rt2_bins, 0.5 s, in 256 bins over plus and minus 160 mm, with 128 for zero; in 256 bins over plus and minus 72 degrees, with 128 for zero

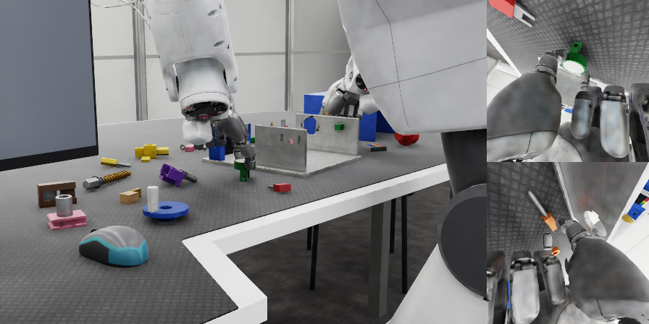R 415 -209 27, 19 35 -92, -53 82 20, 21, tips -50 -82 194, -47 -109 194, -28 -79 94, -8 -80 88, 11 -86 81. L 337 141 32, -14 -32 -94, 91 -40 0, 37, tips -51 76 191, -51 126 193, -26 85 90, -5 87 85, 13 92 75. Camera -397 926 251, 67 -72 -20, -73 -68 0

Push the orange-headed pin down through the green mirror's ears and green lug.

0 128 130 123 125 133 131 194 128 128 128 128 128 128 128 128 128 128 128 128 128 128 128 128 128 128 128 128 128 191 128 128 128 128 128 128 128 128 128 128 128 128 128 128 128
